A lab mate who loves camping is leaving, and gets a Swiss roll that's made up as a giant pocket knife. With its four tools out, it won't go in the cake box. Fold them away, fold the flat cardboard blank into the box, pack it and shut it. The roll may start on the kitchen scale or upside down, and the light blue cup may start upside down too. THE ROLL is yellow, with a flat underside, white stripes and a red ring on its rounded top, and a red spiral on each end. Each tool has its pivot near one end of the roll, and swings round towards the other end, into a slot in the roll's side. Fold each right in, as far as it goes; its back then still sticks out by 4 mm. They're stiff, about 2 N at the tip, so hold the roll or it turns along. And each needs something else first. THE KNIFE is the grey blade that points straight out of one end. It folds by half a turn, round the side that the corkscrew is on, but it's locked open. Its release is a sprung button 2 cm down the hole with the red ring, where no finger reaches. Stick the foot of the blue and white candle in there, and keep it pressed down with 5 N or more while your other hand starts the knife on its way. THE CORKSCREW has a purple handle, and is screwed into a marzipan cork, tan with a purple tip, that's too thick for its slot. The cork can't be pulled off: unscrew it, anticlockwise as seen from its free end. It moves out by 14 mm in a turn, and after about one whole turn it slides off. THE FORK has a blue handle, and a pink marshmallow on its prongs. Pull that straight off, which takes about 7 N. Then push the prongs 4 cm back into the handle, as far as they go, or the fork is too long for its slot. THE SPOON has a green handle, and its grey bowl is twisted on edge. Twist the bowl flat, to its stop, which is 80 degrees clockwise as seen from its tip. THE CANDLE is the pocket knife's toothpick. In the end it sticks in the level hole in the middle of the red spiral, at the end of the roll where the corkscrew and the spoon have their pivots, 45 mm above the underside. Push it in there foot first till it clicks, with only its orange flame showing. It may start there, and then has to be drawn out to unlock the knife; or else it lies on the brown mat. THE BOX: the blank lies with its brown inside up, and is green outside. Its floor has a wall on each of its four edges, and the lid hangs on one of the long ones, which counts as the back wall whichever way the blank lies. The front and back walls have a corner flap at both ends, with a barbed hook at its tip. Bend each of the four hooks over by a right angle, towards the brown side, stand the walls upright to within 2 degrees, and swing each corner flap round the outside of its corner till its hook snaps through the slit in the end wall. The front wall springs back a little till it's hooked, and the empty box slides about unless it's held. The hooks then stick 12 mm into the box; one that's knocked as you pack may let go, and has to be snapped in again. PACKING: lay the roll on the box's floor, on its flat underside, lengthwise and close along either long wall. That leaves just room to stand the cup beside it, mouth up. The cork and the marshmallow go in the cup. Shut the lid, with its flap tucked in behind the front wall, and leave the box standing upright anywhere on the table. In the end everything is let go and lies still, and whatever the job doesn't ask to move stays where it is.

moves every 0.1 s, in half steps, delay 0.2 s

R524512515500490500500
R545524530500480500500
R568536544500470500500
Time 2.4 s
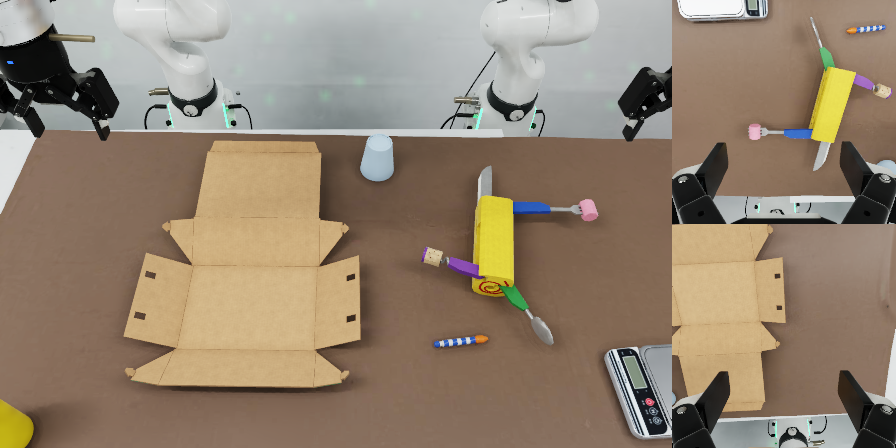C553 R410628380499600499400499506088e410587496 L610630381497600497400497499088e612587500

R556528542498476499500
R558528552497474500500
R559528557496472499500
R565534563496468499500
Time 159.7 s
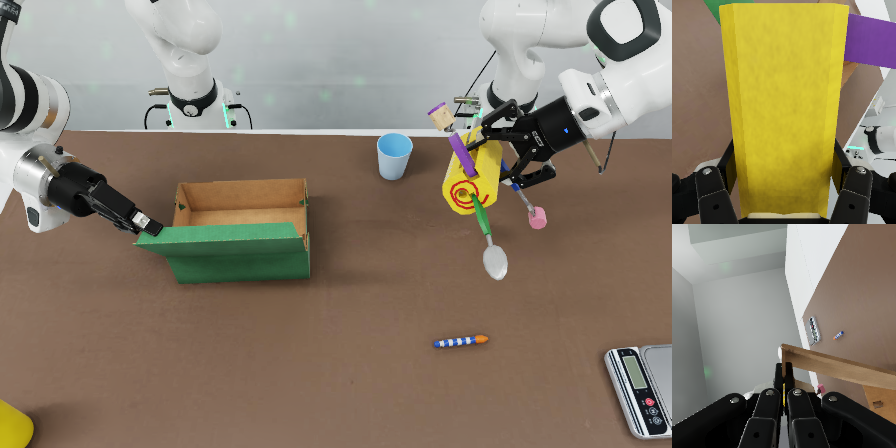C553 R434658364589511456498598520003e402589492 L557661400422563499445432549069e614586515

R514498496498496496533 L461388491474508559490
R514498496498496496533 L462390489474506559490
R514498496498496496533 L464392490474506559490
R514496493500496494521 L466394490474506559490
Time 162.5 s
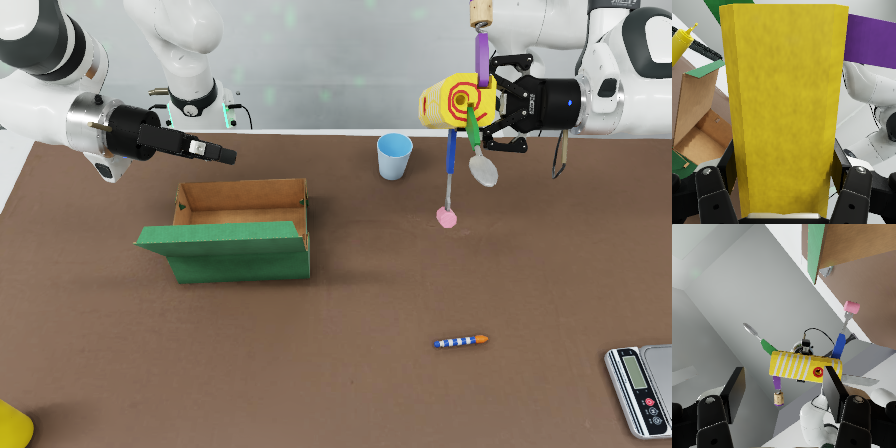C553 R463636381597506476511577563069e415586507 L543629400400501501500429570069e616586512

R579464527528492492500e509498523 L498492493
R582472527531492492500 L498494493
R593476529536492491500 L500496494
R574480521529494493500 L498498496
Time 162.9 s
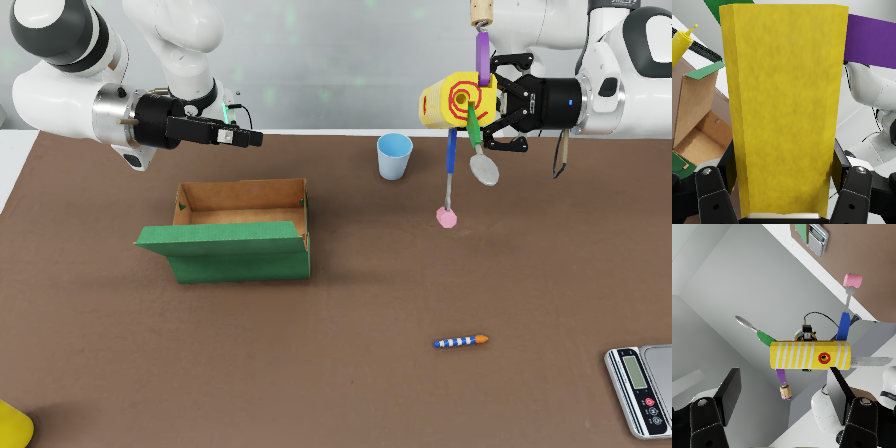C553 R474632385598505481511567573073e418586509 L543628400400500501500429570069e616586512

R576480522528494495508
R581480521531494494508
R594478524535492493508
R580478520528494495500
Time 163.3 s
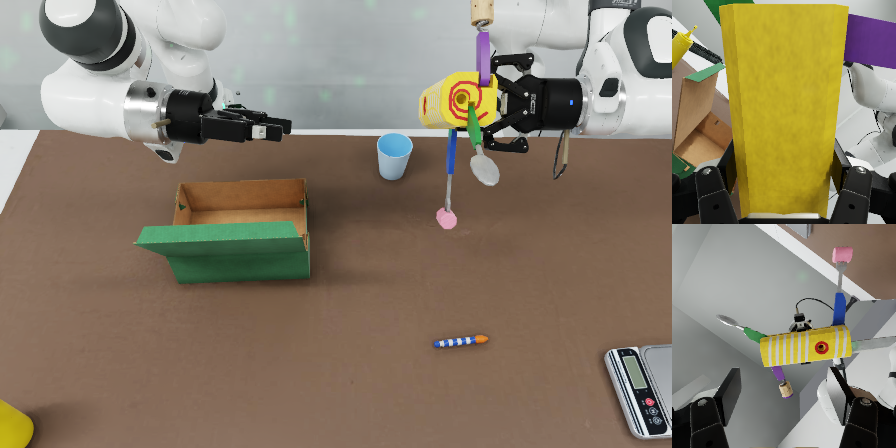C553 R485631389599504486509557582076e418586510 L542628399400500501500429570069e616586511

R584478521528494495500
R585474520531494494500
R597472521534492494500
R581474516528492495500
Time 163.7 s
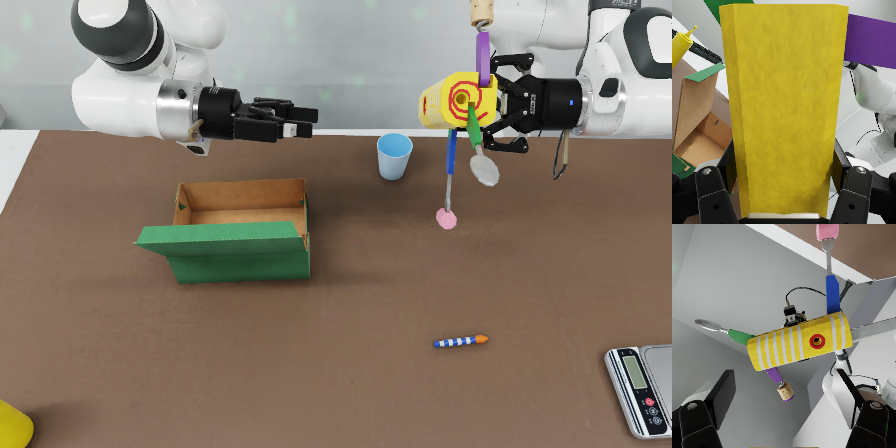C553 R496631394600503491507545589080e419586510 L542628399400500501500429570069e616586511

R585472517528492495507
R589472515532492493507
R595472514533490491507
R583474510528492492500
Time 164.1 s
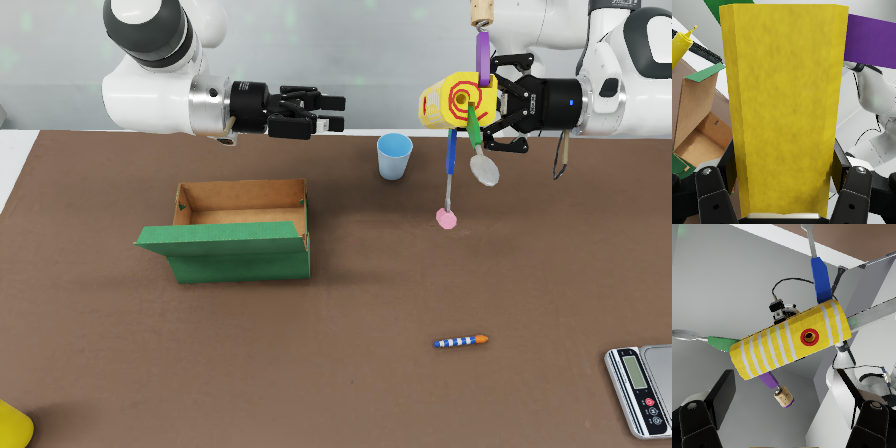C553 R506631398600503495504533594084e421586511 L542628399400500501500429570069e616586511

R561476499556494492500
R536478488587498492500
R523478482613500493500
R518478481624500492500
